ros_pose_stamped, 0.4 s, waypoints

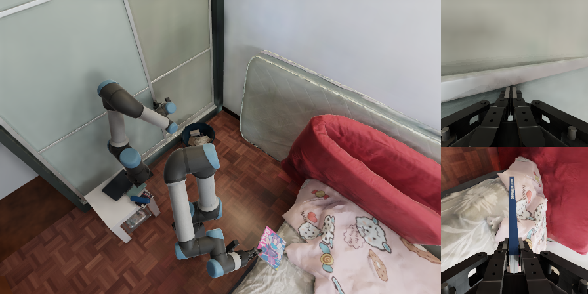R 129 -665 629, 79 -31 -53, 50 -19 85, 10. L 417 582 564, 0 82 -58, 0 -58 -82, 1. Camera -223 -742 1969, 42 40 -81, 69 -72 0
right_pose: {position: {x: 0.1294, y: -0.6655, z: 0.6291}, orientation: {x: 0.721, y: 0.496, z: 0.273, w: 0.400}}
right_gripper: {position: 0.0103}
left_pose: {position: {x: 0.4173, y: 0.5822, z: 0.5640}, orientation: {x: -0.888, y: -0.001, z: 0.001, w: 0.460}}
left_gripper: {position: 0.0011}

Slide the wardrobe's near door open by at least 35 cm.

right_pose: {position: {x: 0.2213, y: -0.6059, z: 0.6983}, orientation: {x: 0.749, y: 0.587, z: 0.187, w: 0.245}}
right_gripper: {position: 0.0000}
left_pose: {position: {x: 0.4433, y: 0.5814, z: 0.5640}, orientation: {x: -0.888, y: -0.001, z: 0.001, w: 0.461}}
left_gripper: {position: 0.0002}
